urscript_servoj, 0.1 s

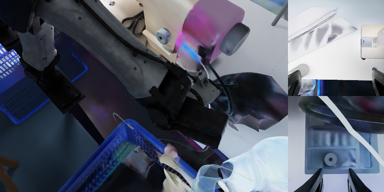R joints -73 116 77 -40 -29 -69, 197 -523 29, 52 -1 -86, -2 -100 1, 34. L joints 14 77 97 -83 5 10, 274 211 297, 45 1 -89, 4 -100 0, 98. Camera -27 -598 559, 30 33 -89, 71 -70 -2
servoj([-1.2690, 2.0243, 1.3382, -0.6965, -0.5116, -1.2059]) # right
rq_move(165) # right
servoj([0.2433, 1.3419, 1.6901, -1.4572, 0.0958, 0.1819]) # left
rq_move(0) # left

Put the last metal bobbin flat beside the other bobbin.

servoj([-1.2665, 2.0276, 1.3409, -0.7138, -0.5376, -1.2189]) # right
rq_move(167) # right
